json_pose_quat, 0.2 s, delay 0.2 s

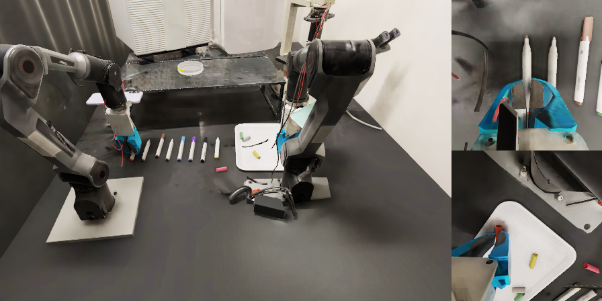R 154 -285 15, -2 0 -100, -44 90 1, 9. L 228 215 12, 23 -2 -97, -7 -100 0, 10. Camera -499 -22 569, 78 -8 -62, -11 -99 -1
{"right": {"position": [0.154, -0.285, 0.015], "rotation": [0.010, 0.227, -0.974, -0.003], "gripper": 0.009}, "left": {"position": [0.228, 0.215, 0.012], "rotation": [0.005, 0.993, -0.035, 0.117], "gripper": 0.010}}

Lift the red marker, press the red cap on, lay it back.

{"right": {"position": [0.179, -0.277, 0.044], "rotation": [-0.028, 0.203, -0.979, -0.009], "gripper": 0.000}, "left": {"position": [0.215, 0.204, 0.046], "rotation": [0.021, 0.993, -0.044, 0.106], "gripper": 0.000}}
